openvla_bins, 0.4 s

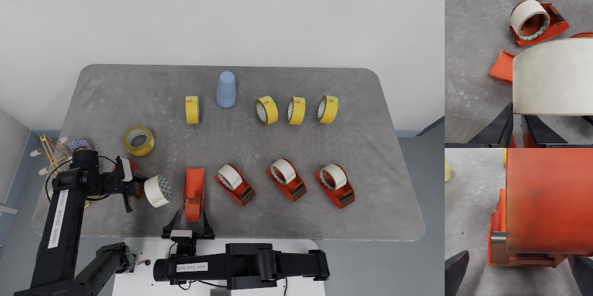R -107 227 845, 2 -75 67, 100 1 -3, 86. L -225 104 758, 71 4 71, 34 86 -39, 6. Camera 907, 1 -42 -91

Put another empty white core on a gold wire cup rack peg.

136 103 91 95 123 122 238 117 119 121 99 144 81 0
